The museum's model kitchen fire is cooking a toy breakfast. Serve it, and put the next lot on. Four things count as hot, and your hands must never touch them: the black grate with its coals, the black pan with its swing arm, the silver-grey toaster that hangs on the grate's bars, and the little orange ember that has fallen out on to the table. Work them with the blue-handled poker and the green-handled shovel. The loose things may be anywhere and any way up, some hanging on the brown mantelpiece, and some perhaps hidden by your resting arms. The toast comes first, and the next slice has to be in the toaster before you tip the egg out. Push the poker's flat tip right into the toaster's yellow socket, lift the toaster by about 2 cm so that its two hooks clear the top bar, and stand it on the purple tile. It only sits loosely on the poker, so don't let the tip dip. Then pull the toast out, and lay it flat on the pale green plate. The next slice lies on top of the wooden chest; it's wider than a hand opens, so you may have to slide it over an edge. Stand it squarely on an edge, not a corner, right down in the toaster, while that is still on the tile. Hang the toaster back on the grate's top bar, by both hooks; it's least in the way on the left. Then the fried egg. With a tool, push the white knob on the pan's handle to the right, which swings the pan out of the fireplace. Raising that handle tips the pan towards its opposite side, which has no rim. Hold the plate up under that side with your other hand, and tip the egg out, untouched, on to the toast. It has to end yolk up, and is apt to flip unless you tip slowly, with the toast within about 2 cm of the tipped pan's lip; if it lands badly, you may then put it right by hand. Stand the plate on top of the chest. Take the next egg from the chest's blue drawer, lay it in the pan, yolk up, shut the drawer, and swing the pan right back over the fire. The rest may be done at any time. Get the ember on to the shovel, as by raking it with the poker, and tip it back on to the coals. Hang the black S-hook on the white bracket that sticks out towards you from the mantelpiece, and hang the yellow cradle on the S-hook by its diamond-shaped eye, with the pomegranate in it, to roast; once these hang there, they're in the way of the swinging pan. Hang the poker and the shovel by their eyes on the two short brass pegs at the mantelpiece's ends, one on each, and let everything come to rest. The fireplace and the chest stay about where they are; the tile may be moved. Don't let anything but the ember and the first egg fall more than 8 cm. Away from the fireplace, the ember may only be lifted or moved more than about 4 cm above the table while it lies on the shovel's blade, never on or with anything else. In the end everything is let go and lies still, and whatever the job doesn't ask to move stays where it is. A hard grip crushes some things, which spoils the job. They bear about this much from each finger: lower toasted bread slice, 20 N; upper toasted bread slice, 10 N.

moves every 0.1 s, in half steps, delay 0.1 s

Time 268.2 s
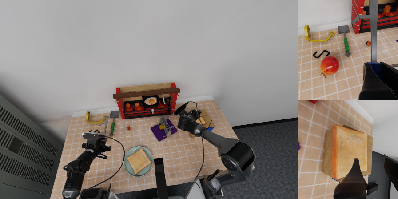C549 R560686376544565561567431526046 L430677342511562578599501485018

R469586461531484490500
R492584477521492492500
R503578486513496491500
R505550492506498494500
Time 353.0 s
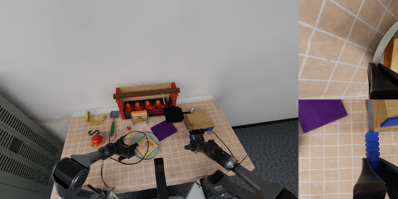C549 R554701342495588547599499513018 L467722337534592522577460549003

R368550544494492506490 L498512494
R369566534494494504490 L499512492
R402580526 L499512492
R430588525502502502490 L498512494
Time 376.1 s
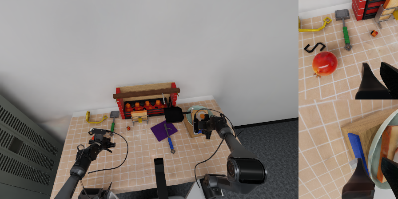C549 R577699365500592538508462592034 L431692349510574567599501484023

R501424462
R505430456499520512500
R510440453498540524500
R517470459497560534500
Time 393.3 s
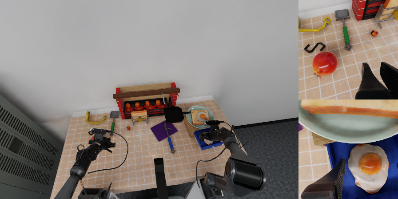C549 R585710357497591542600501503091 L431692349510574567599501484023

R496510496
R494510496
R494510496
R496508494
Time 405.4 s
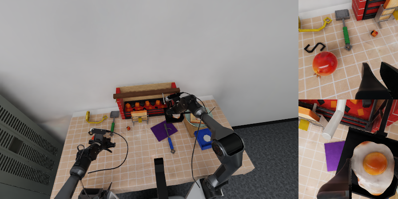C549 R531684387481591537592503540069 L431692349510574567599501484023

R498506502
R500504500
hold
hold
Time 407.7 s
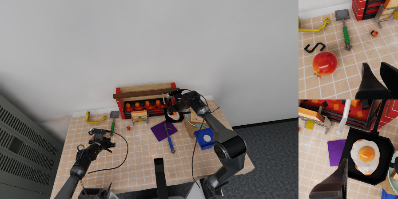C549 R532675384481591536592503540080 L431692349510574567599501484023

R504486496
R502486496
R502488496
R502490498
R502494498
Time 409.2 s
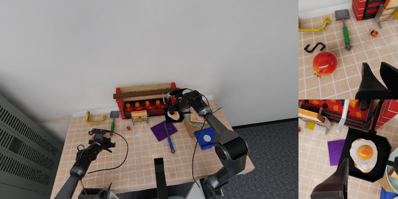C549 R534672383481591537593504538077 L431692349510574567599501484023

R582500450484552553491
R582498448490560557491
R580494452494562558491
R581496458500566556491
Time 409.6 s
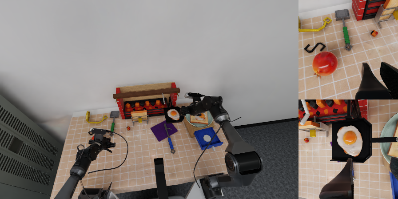C549 R549671375468587538595531508064 L431692349510574567599501484023

R583498460504566554491
R591506465508566547491
R597512469513564541491
R605526470512562529491
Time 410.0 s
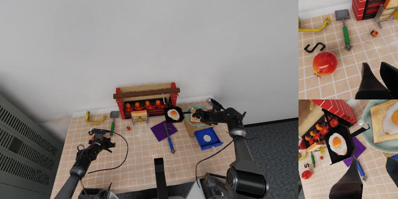C549 R564671367463577552579556474050 L431692349510574567599501484023

R609534468510560521491
R613550461507556515491
R614562455503554510491
R609576442495548508491
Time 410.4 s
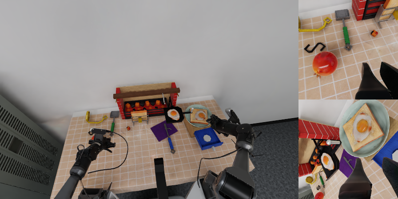C549 R582677361474571566559566453037 L431692349510574567599501484023

R602586432492546505491
R587598416485540509491
R573608407481536513491
R546614401478532520491
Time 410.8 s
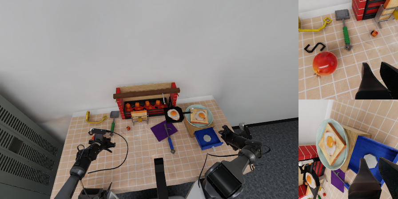C549 R599690349490574567543564436024 L431692349510574567599501484023

R522618399480528529491
R495608429482522531492
R477594464486518529493
R473560508490510519495
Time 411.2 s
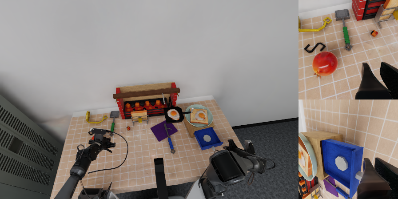C549 R603707335490579560522561424011 L431692349510574567599501484023

R479532535495506512495
R487514533499504508500
R492510519500506506500
R498508506500506506500
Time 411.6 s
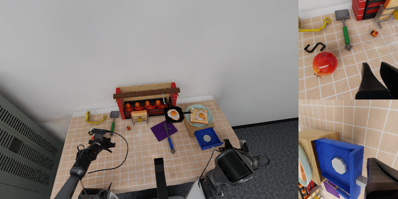C549 R600712338487581558519559422000 L431692349510574567599501484023

R498508502500504504500
R496508502500504504500
R496508502
R496508502
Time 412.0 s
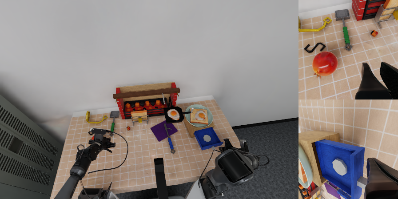C549 R601712339488581558518559421000 L431692349510574567599501484023

R496508500500502506500
R496508500500502506500
R496508500500502506500
R494508502
R494508502
R494508500
R490506521
R484506545
R483506563502504504500
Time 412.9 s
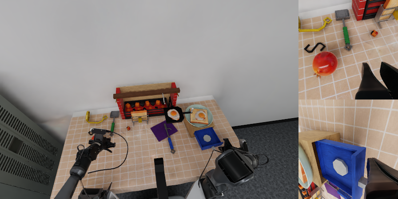C549 R600712340487581558518559421000 L431692349510574567599501484023

R489506569502506504500
R488504571502506504500
R488504571500506504500
R488504571500506504500
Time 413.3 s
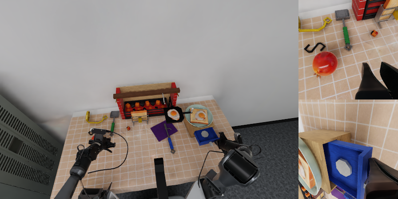C549 R597712351487580558518559422000 L431692349510574567599501484023

R488504571500506504500
R489504567500506504500
R491504564500506502500
R494504550
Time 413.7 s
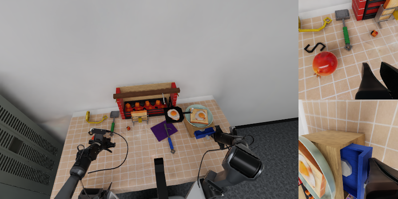C549 R594712361486580558518559422000 L431692349510574567599501484023

R497504538
R498504530
R498506528
R496506528
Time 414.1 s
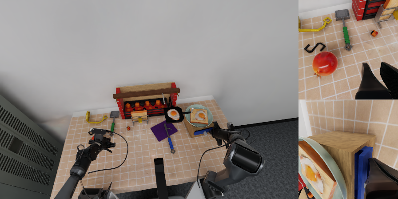C549 R593712367487580558517560422000 L431692349510574567599501484023

R496506528
R496506520
R499504516
R499502514
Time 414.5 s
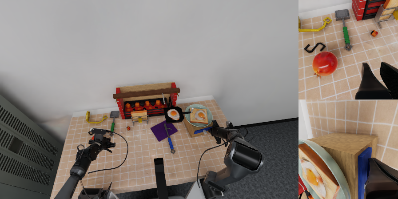C549 R593712370488581558517559421000 L431692349510574567599501484023

R499502512
R502502502
R503502492
R505504486
R501504486
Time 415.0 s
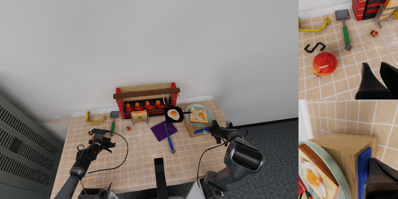C549 R593712370488581558516559421000 L431692349510574567599501484023

R499504482
R498506478
R498506476
R498508476
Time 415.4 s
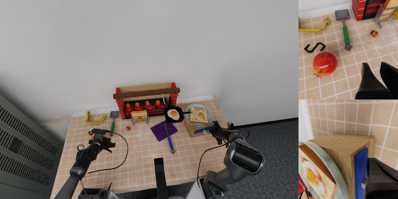C549 R594712368488580558516560421000 L431692349510574567599501484023

R497508482
R495506488
R495506492
R495506492
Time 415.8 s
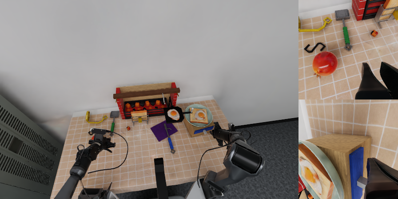C549 R595712366488580559516560421000 L431692349510574567599501484023

R495506492
R495506492
R495508492
R495508492
R495508492
R492508493
R492508493
R494508494
R494506494
R492508493
R500494468498500504540
R506480442498500504540
R478470426492486495540
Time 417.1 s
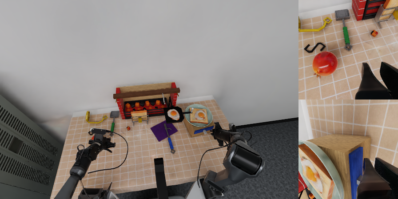C549 R596710364489580559516560422022 L431692349510574567599501484023

R444470421487470489520
R416480439486458479507
R405492459486450473500
R414504475491448463500
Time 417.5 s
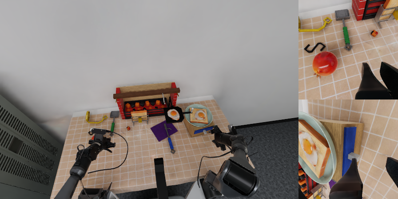C549 R588704355487583554534555424052 L431692349510574567599501484023

R427508484497448460500
R440510495506448452500
R446510504510444451500
R437510507512440455500
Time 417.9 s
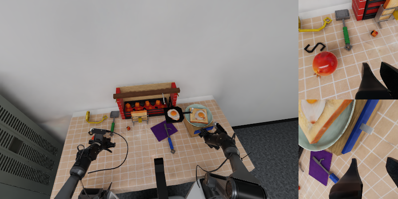C549 R574704353489586549568542440052 L431692349510574567599501484023

R427510510511438459500
R411510503509438467500
R402514498504440470500
R394518490498444474500
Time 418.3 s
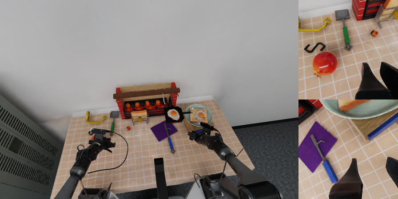C549 R561704353491585551592527472052 L431692349510574567599501484023

R391514486498448476500
R389516481498452476500
R392518476500456474500
R399536486504464476500
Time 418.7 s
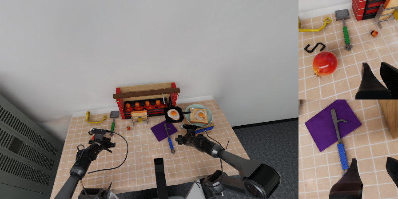C549 R542706351487587548599514502052 L431692349510574567599501484023

R404552501508470477500
R436562517505482484500
R462564527504490494500
R482544521
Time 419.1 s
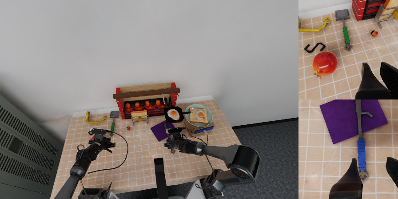C549 R528713351489586549598502518052 L431692349510574567599501484023

R493528510
R502518500
R504516496
R506516494494500496500
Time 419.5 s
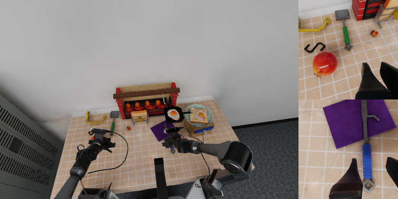C549 R526715353487585551598503519052 L431692349510574567599501484023

R506516494494500496500
R506516494496500496500
R506516496
R506514496
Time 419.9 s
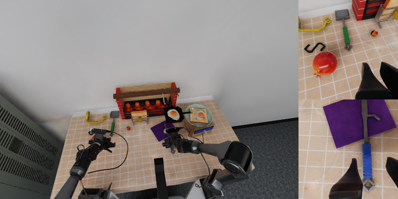C549 R526716353487585550598503519052 L431692349510574567599501484023

R506516496
R506516494496500496500
R506514494496500496500
R506514494496500496500
R504530504496500496500
R503542512496502498500
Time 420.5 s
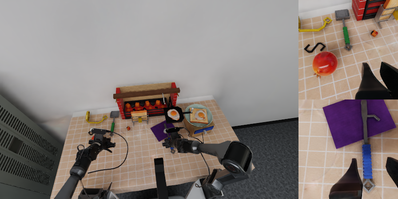C549 R526716353488585551598503519052 L431692349510574567599501484023

R503540512
R501536512
R501536510496502498500
R501536510
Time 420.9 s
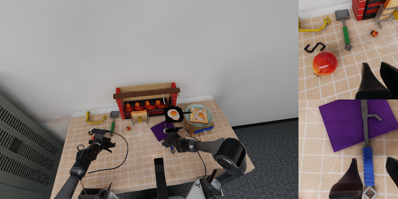C549 R526720356488586551598503518052 L431692349510574567599501484023

R501530510
R499526510
R499526508
R499526508
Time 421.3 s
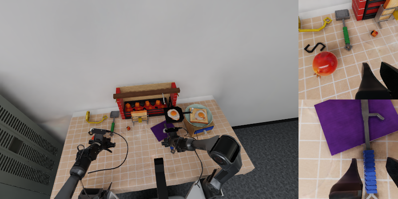C549 R526724358489586550598503517052 L431692349510574567599501484023

R501526508
R501524508
R502520504
R502516500
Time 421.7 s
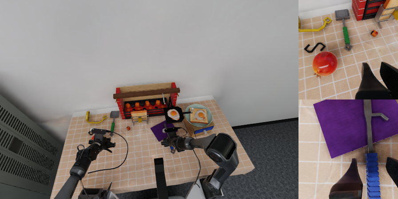C549 R525726359488586550598503518052 L431692349510574567599501484023

R502514498
R504512498
R504512496
R504512496
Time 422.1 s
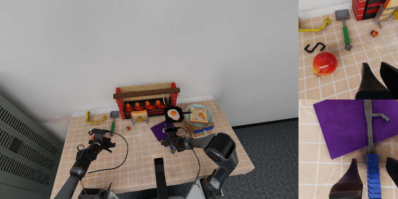C549 R525726359488586550598503518052 L431692349510574567599501484023

R502512496
R504512496
R504512496
R502512496
R504512496
R504512496
R504512496
R504516496
R504518494
R506518494
R506518494
R507516492
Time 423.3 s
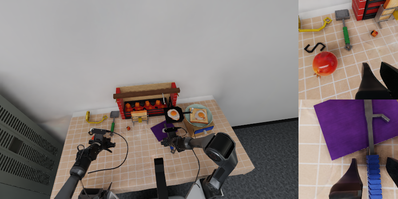C549 R525726360488585551598504517052 L431692349510574567599501484023

R509516493494502498500
R509516493494502498500
R509516493494502498500
R509516493
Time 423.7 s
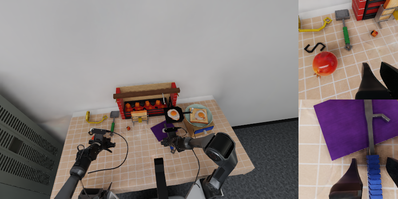C549 R525726360488585551598504517052 L431692349510574567599501484023

R507516492
R507516492
R507516492
R507516492
R507516492
R507516492
R507516492496500496460
R507516492496500496460
R509516493496502496463
